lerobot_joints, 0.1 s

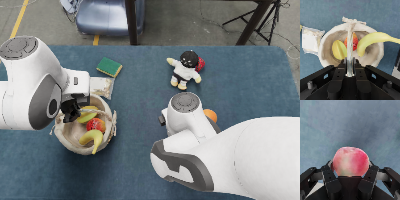R joints 34 -4 -9 -166 -1 152 -43, 272 -122 69, -16 -7 -98, 39 -92 0, 64. L joints 0 -26 -4 -158 -3 132 36, 361 228 219, 0 0 -100, -99 -14 0, 11. Camera 120 -20 859, 41 1 -91, 2 -100 -1
{"right_j1.pos": 34.4, "right_j2.pos": -3.9, "right_j3.pos": -9.4, "right_j4.pos": -165.7, "right_j5.pos": -0.7, "right_j6.pos": 151.7, "right_j7.pos": -42.7, "right_grip.pos": 75, "left_j1.pos": 0.3, "left_j2.pos": -25.9, "left_j3.pos": -4.1, "left_j4.pos": -158.5, "left_j5.pos": -2.7, "left_j6.pos": 132.5, "left_j7.pos": 35.7, "left_grip.pos": 13}

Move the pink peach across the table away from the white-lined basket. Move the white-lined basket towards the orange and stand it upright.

{"right_j1.pos": 26.6, "right_j2.pos": -14.3, "right_j3.pos": -12.3, "right_j4.pos": -162.3, "right_j5.pos": -2.8, "right_j6.pos": 140.0, "right_j7.pos": -34.8, "right_grip.pos": 28, "left_j1.pos": 0.5, "left_j2.pos": -28.7, "left_j3.pos": -4.8, "left_j4.pos": -156.6, "left_j5.pos": -2.7, "left_j6.pos": 128.0, "left_j7.pos": 33.2, "left_grip.pos": 0}
